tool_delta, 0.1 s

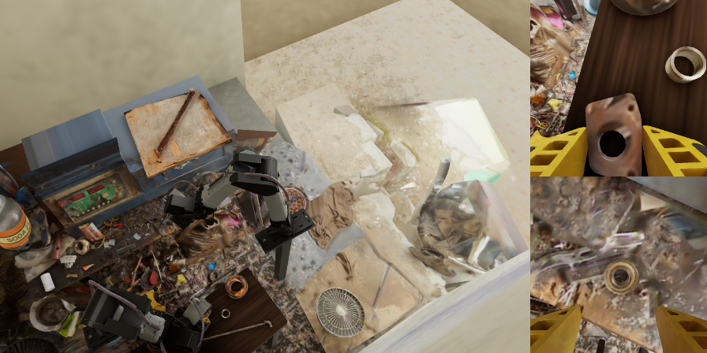R -297 1207 569, -43 82 37, 57 -7 82, 58. L -221 1298 224, 38 79 48, 78 1 -63, 41. Camera 1256, 0 86 51, 100 0 0

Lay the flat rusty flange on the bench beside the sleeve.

R511498510501501500501 L506506499499504498459
